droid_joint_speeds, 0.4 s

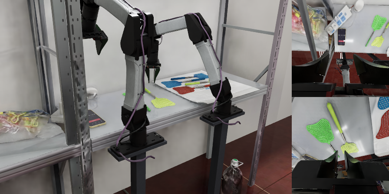R joints 17 118 101 -69 1 49, 366 -96 91, 7 0 -100, -54 -84 -4, 23. L joints 12 86 110 -86 5 10, 279 281 303, 47 2 -88, 1 -100 -2, 87. Camera -787 749 580, 76 -53 -38, -57 -82 0

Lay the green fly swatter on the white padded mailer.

[0.42, 0.28, 0.23, -0.03, 0.01, -0.07, 0.73, 0.00, 0.00, 0.00, 0.00, 0.00, 0.00, 0.00]
